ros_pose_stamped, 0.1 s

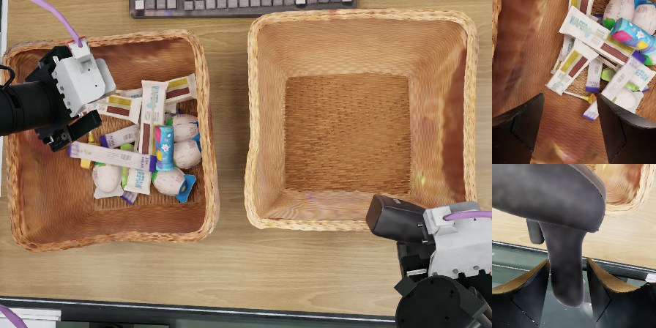R 166 -166 229, 43 12 -89, 20 -98 -4, 40. L 392 302 168, 29 -45 -84, -90 -42 -9, 58. Camera 286 -11 855, 3 11 -99, 2 -99 -11
right_pose: {position: {x: 0.1663, y: -0.1656, z: 0.2292}, orientation: {x: -0.968, y: -0.092, z: -0.228, w: 0.040}}
right_gripper: {position: 0.0399}
left_pose: {position: {x: 0.3918, y: 0.3024, z: 0.1676}, orientation: {x: 0.803, y: -0.527, z: 0.256, w: 0.110}}
left_gripper: {position: 0.0583}

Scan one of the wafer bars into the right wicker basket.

right_pose: {position: {x: 0.2005, y: -0.1892, z: 0.2363}, orientation: {x: -0.978, y: 0.026, z: -0.206, w: -0.005}}
right_gripper: {position: 0.0000}
left_pose: {position: {x: 0.3913, y: 0.3031, z: 0.1453}, orientation: {x: 0.689, y: -0.673, z: 0.216, w: 0.163}}
left_gripper: {position: 0.0578}
